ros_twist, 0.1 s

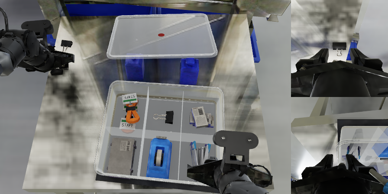R 193 -145 77, 57 -3 -82, 7 100 1, 28. L 480 306 30, 36 4 -93, -10 99 0, 49. Camera 7 -14 705, 49 6 -87, 4 -100 -5

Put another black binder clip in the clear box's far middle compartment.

right_twist: {linear: {x: 0.000, y: 0.000, z: 0.000}, angular: {x: 0.00, y: 0.00, z: 0.00}}
right_gripper: {position: 0.028}
left_twist: {linear: {x: 0.000, y: 0.000, z: 0.000}, angular: {x: 0.00, y: 0.00, z: 0.00}}
left_gripper: {position: 0.050}
